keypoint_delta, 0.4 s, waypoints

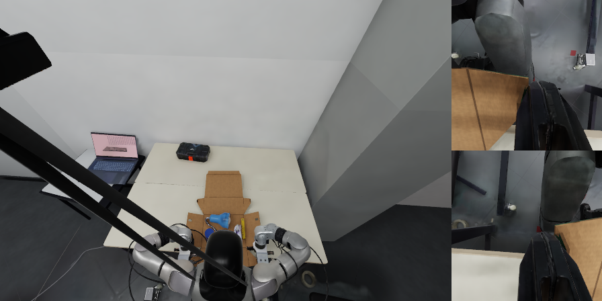R 170 996 186, 3 88 -48, -100 3 0, 0. L -188 997 182, -2 89 -46, -100 -2 0, 0. Camera 1034, 0 72 69, 100 0 0

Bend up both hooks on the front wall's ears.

R498500499496499499496499499 L503499500505500499505499499
